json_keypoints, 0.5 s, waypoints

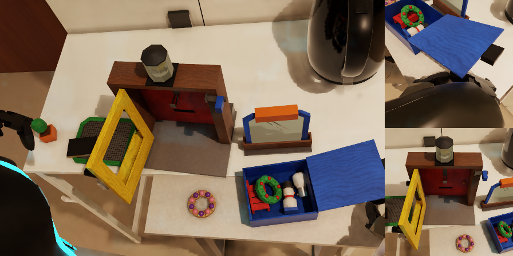R 259 -322 25, 43 61 -66, 86 -51 8, 0, tips -28 83 122, -23 90 119, -56 44 54. L 212 268 170, -15 -31 -94, 92 -40 -1, 28, tips 7 66 131, 3 101 134, 43 41 59. Camera 22 -196 708, 44 27 -86, 21 -96 -20
{"right": {"points": [207.2, -395.2, 104.5, 250.1, -316.4, 24.1, 267.2, -326.6, 25.7], "thumb": [-28.1, 83.0, 122.0], "index": [-23.2, 89.9, 118.5], "middle": [-56.1, 44.4, 54.1]}, "left": {"points": [230.1, 305.6, 282.6, 234.2, 258.7, 169.6, 190.0, 278.1, 170.3], "thumb": [7.1, 66.4, 131.2], "index": [3.3, 101.4, 133.7], "middle": [43.0, 41.0, 58.7]}}

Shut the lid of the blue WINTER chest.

{"right": {"points": [209.7, -374.6, 185.3, 243.9, -296.2, 100.6, 262.2, -303.6, 103.5], "middle": [-56.0, 44.4, 53.8]}, "left": {"points": [230.1, 305.5, 282.5, 233.6, 258.7, 169.5, 190.4, 277.7, 170.2], "thumb": [7.1, 66.3, 131.3], "index": [3.2, 100.9, 133.5]}}
